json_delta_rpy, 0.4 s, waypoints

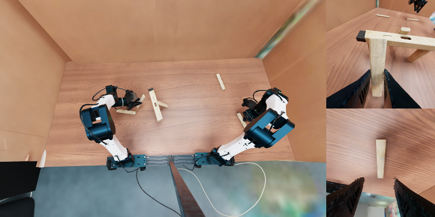R 227 -508 84, -20 -6 -98, 29 -96 0, 57. L 374 189 89, 24 -83 -50, -95 -31 5, 23. Camera 28 25 917, 33 1 -94, -3 -100 -2

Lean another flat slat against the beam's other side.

{"right": {"position": {"x": 0.7, "y": -0.8, "z": 2.2}, "rotation": {"roll": -0.3, "pitch": -0.3, "yaw": -0.1}, "grip": 0.66}, "left": {"position": {"x": 5.8, "y": -17.2, "z": 0.3}, "rotation": {"roll": -1.8, "pitch": -3.4, "yaw": -2.3}, "grip": 0.00}}
